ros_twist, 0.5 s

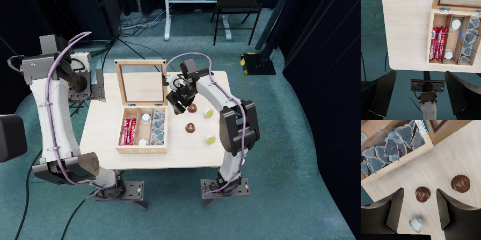R 343 -40 133, 15 52 -84, 86 -49 -15, 59. L 269 279 316, 47 2 -88, 3 -100 0, 87. Camera -143 -31 866, 50 -1 -87, -3 -100 0

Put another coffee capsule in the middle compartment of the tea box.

right_twist: {linear: {x: 0.091, y: -0.067, z: -0.043}, angular: {x: -0.19, y: 0.04, z: -0.25}}
right_gripper: {position: 0.059}
left_twist: {linear: {x: 0.000, y: 0.000, z: 0.000}, angular: {x: 0.00, y: 0.00, z: 0.00}}
left_gripper: {position: 0.087}
